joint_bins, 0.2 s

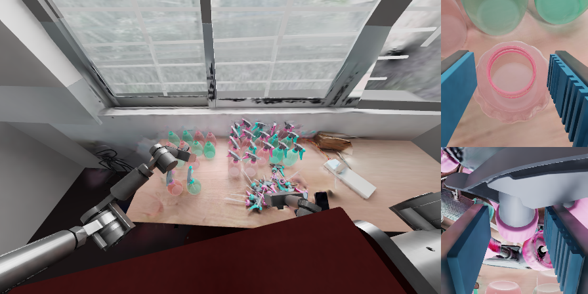R joints 84 -69 41 118 -11 -86 59, 218 -331 54, 40 -5 -91, 12 99 -1, 33. L joints -120 -98 143 -77 -6 71 -24, 517 84 132, 46 -27 -85, -52 -85 -1, 42. Torso joints 194. Base. Head -11 51. Camera 60 -15 754, 61 -12 -78, -20 -98 0

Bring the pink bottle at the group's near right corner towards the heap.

130 128 129 126 131 128 128 111 128 128 130 128 127 128 127 101 128 128 128 128 128 128
